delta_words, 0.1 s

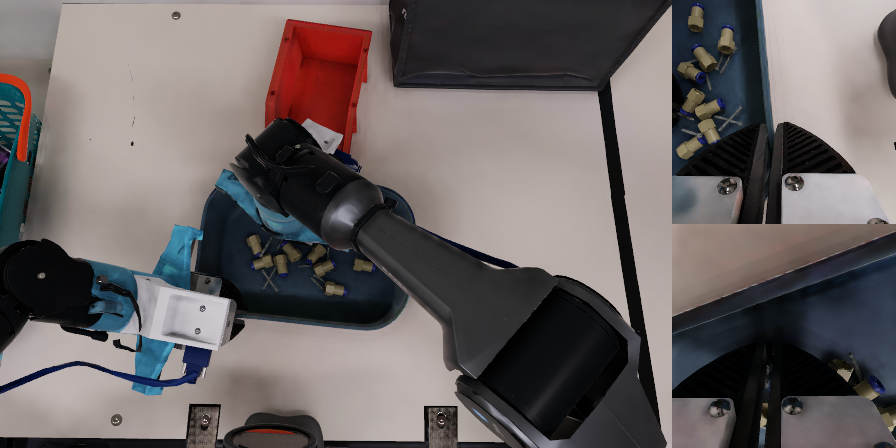R -61 676 187, -5 100 5, 90 7 -42, 4. L -118 625 74, 53 85 -1, -23 13 -96, 4. Camera 691, 0 96 28, 100 0 0

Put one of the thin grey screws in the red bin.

R right 3 up 2 near 2 tipright 1 close 4 L tipaway 0 close 4
